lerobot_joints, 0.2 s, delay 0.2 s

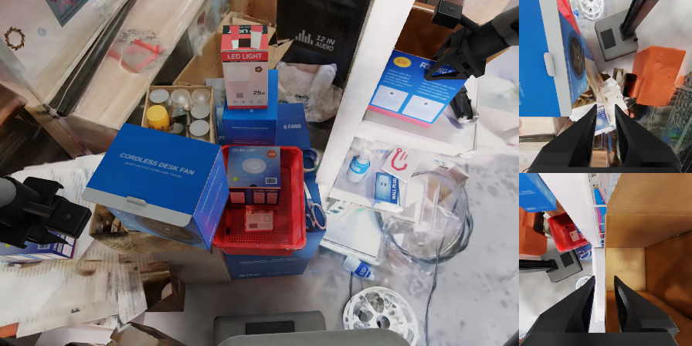R joints -87 49 -78 -49 45 9 -74, 542 -337 528, 23 46 -86, 90 -43 1, 30. L joints -105 100 -100 -105 11 -25 -80, 240 364 495, -6 -19 -98, -95 32 0, 27. Camera 44 49 1023, 48 -3 -87, -5 -100 0
{"right_j1.pos": -86.6, "right_j2.pos": 48.7, "right_j3.pos": -78.4, "right_j4.pos": -49.3, "right_j5.pos": 44.5, "right_j6.pos": 8.9, "right_j7.pos": -73.8, "right_grip.pos": 33, "left_j1.pos": -104.9, "left_j2.pos": 99.5, "left_j3.pos": -100.4, "left_j4.pos": -104.7, "left_j5.pos": 10.8, "left_j6.pos": -25.2, "left_j7.pos": -80.1, "left_grip.pos": 30}

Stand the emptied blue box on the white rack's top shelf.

{"right_j1.pos": -89.6, "right_j2.pos": 49.5, "right_j3.pos": -78.4, "right_j4.pos": -49.0, "right_j5.pos": 44.3, "right_j6.pos": 9.5, "right_j7.pos": -76.3, "right_grip.pos": 33, "left_j1.pos": -104.9, "left_j2.pos": 99.5, "left_j3.pos": -100.4, "left_j4.pos": -104.7, "left_j5.pos": 10.8, "left_j6.pos": -25.2, "left_j7.pos": -80.1, "left_grip.pos": 31}
